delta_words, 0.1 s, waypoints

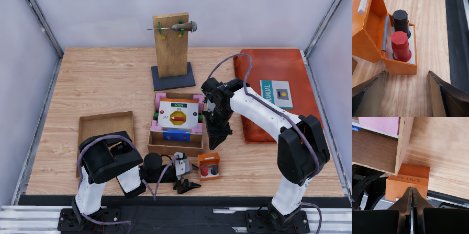R 112 843 393, -20 98 -7, 97 20 12, 0. L 62 929 309, 97 21 10, 10 0 -99, 59. Camera 947, -1 86 51, 100 1 0

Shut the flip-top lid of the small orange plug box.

R down 18 tipaway 1 L right 10 down 2 away 6 ccw 1 tipright 1 open 1
